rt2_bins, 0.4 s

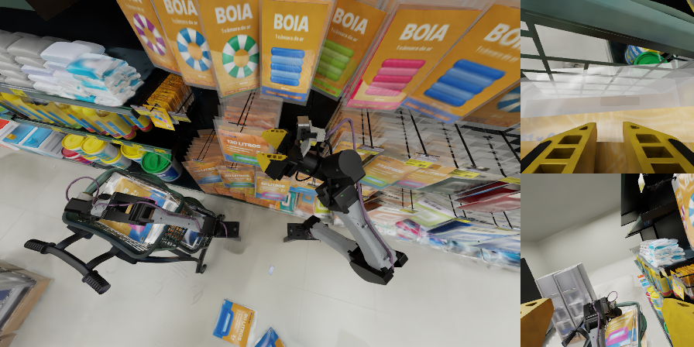R 140 6 1402, 22 93 31, 93 -10 -35, 87. L 125 828 906, 45 60 -66, 89 -37 27, 21. Camera -90 7 1731, 43 2 -90, 3 -100 -1

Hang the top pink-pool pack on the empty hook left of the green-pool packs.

0 128 128 128 128 128 128 18 121 118 174 108 121 151 175
